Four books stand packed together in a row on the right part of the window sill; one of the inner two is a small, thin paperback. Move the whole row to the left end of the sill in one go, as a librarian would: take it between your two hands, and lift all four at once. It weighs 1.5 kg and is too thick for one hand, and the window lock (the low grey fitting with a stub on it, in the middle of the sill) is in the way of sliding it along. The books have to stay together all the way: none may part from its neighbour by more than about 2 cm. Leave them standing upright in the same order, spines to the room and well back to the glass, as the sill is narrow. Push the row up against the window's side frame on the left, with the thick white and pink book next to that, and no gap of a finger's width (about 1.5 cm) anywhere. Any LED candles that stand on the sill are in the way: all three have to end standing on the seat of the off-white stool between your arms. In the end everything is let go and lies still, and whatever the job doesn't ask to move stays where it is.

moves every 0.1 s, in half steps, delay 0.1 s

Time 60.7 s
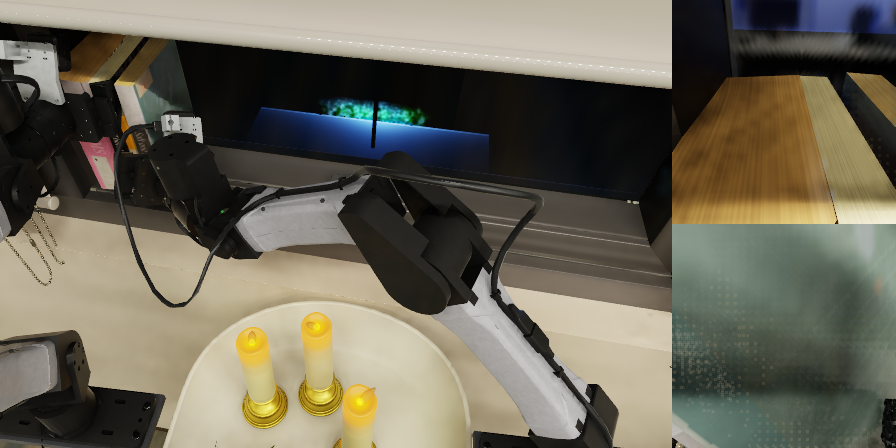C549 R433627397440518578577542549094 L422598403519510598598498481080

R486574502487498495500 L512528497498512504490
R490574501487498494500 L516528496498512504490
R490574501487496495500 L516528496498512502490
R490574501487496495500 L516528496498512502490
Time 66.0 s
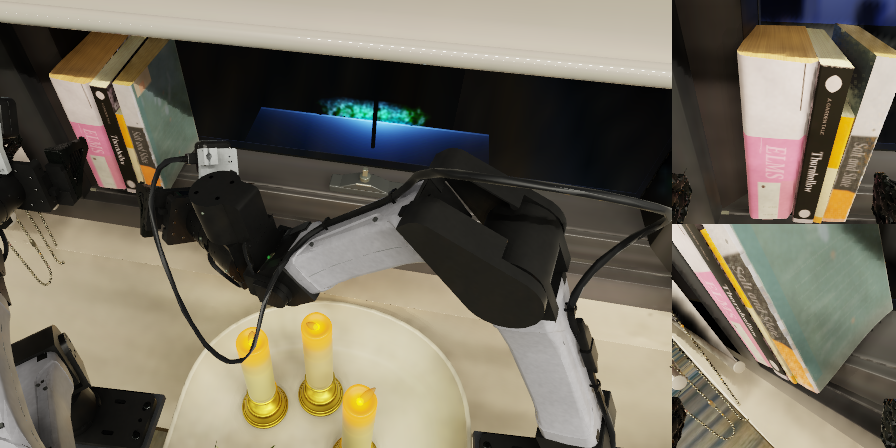C549 R447624377437515576573544552094 L415602376517514598599498483090

R526502517500512498500
R520502514500510498500
R513504510500506498500
R509504509
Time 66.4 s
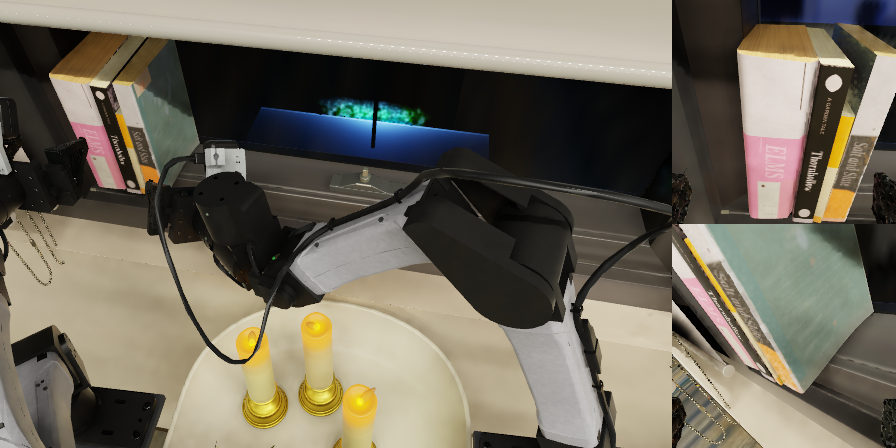C549 R450624378441515579576544549094 L415602376517514598599498483090

R505504505
R502504502
hold
hold
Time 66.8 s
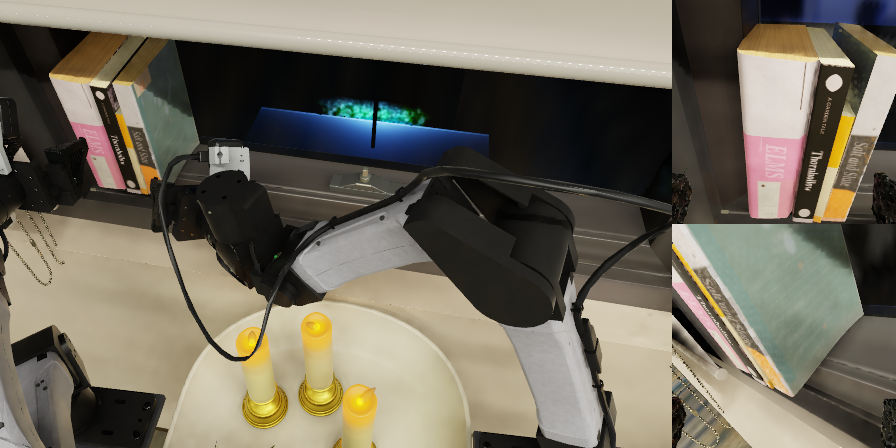C549 R451624379442515580577543547094 L415602376517514598599498483090

hold
hold
hold
hold
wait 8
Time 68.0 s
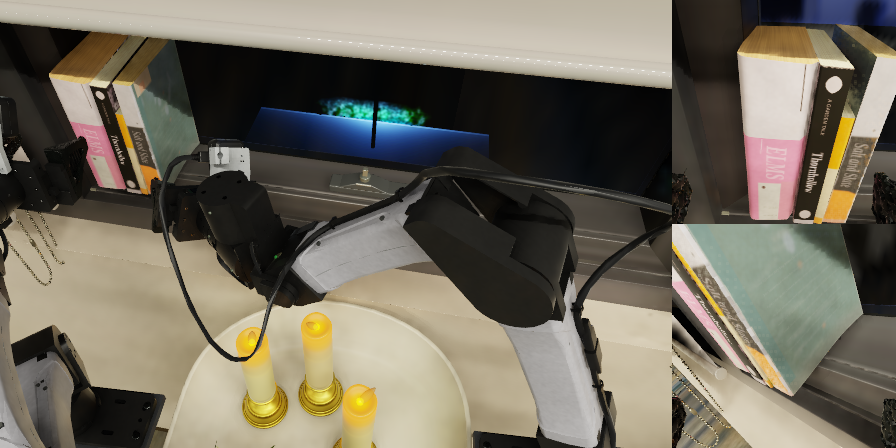C549 R451624379442515580577543547094 L415602376517513598599498483090

hold
hold
hold
hold
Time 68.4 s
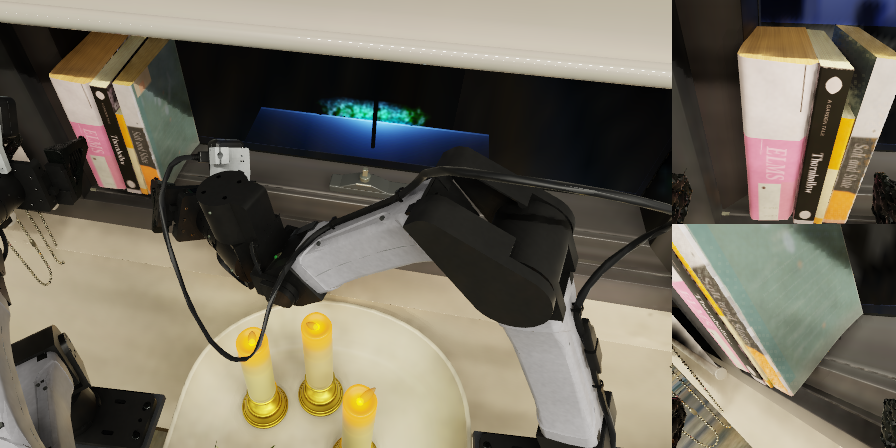C549 R451624379442515580577543547094 L415602376517513598599498483090

done
